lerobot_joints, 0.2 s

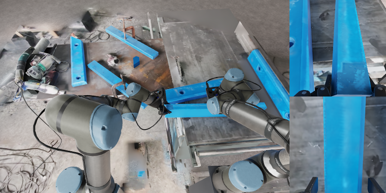R joints -72 -87 -131 -53 89 -72, 407 -389 87, 1 0 -100, 100 -1 1, 77. L joints -111 -112 -122 -16 50 61, 410 -105 87, 0 -71 -71, -100 -1 0, 50. Camera -103 47 995, 56 0 -83, -3 -100 -1
{"right_j1.pos": -71.9, "right_j2.pos": -86.9, "right_j3.pos": -130.8, "right_j4.pos": -53.3, "right_j5.pos": 88.9, "right_j6.pos": -71.7, "right_grip.pos": 88, "left_j1.pos": -110.8, "left_j2.pos": -112.4, "left_j3.pos": -121.9, "left_j4.pos": -16.1, "left_j5.pos": 50.4, "left_j6.pos": 61.4, "left_grip.pos": 57}

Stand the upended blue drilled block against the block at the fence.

{"right_j1.pos": -71.9, "right_j2.pos": -87.4, "right_j3.pos": -131.0, "right_j4.pos": -52.7, "right_j5.pos": 88.9, "right_j6.pos": -71.7, "right_grip.pos": 88, "left_j1.pos": -110.8, "left_j2.pos": -112.4, "left_j3.pos": -121.9, "left_j4.pos": -16.1, "left_j5.pos": 50.4, "left_j6.pos": 61.4, "left_grip.pos": 12}
